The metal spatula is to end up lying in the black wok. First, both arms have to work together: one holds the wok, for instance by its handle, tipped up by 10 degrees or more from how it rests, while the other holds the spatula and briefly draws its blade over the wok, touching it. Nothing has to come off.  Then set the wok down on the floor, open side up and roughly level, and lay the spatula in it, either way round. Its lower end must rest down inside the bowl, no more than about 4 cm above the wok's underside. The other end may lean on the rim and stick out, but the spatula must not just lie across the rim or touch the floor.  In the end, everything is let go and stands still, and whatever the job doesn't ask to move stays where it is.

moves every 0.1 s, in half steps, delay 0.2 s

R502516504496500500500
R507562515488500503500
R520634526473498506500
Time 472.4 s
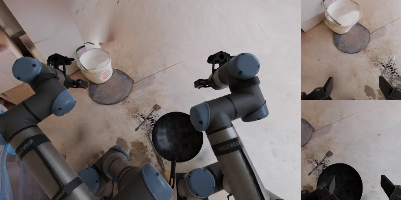C556 R564656375498589546600500504087 L411657375502588548600498501088

R538716529459498512500
R561794519448498524500
R553750509456498522500
R570790480453500534500
R554714475468502527500
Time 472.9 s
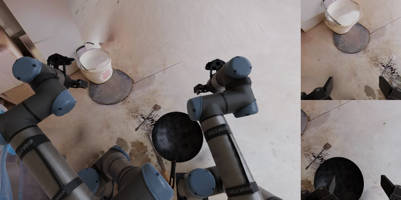C556 R568679379494594532600505504087 L411657375502588548600498501088

R565754441464504539500
R549690446475504532500
R554728410474508546500
R547742376475514558500
R535696393482512549500
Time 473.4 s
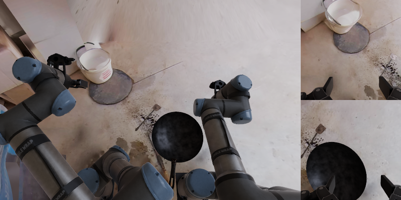C556 R577716374479597514598521501087 L411657375502588548600498501088

R523694370487518555500
R506670364493520556500
R496646367497522554500
R490612389500520544500
R489570423501514530500
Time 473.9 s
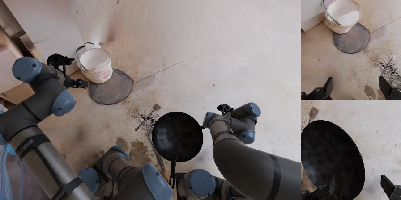C556 R582746357454588507588547491087 L411657375502588548600498501088

R492540453502508518500
R494520475501504510500
R497510488
R498504496
hold
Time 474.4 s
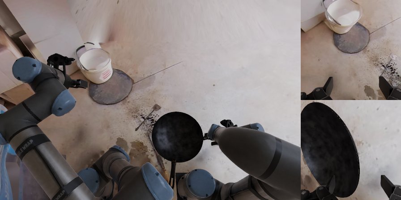C556 R581757346441580511579560485087 L411657375502588548600498501088

hold
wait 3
L499504506
L500520524496506500500
L501544552494512499500
L508578587490520499500
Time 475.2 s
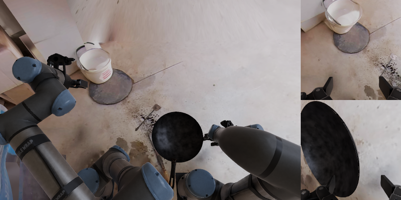C556 R581758345440580511578561485087 L411658375502588548600498501088

L526616621484526499500
L551656649480534498500
L586698670478540500500
L579666635482532500500
L612698638480536502500
